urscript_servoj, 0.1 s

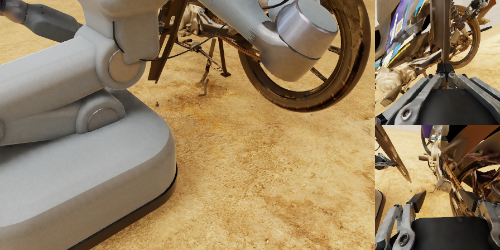R joints -42 28 4 117 35 -26 -45, 437 -81 472, 33 77 -54, 94 -27 19, 81. L joints 123 -74 -38 -119 10 -39 6, 281 180 390, 92 -40 5, -35 -85 -38, 2. Camera -392 -784 767, 51 63 -59, 78 -63 0
servoj([-0.7254, 0.4853, 0.0641, 2.0415, 0.6073, -0.4614, -0.7776]) # right
rq_move(51) # right
servoj([2.1406, -1.2901, -0.6603, -2.0700, 0.1666, -0.6883, 0.1075]) # left
rq_move(251) # left

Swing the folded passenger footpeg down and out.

servoj([-0.7135, 0.4997, 0.0507, 2.0357, 0.6003, -0.4688, -0.7765]) # right
rq_move(49) # right
servoj([2.1470, -1.3089, -0.6880, -2.0337, 0.3070, -0.7424, -0.0100]) # left
rq_move(255) # left
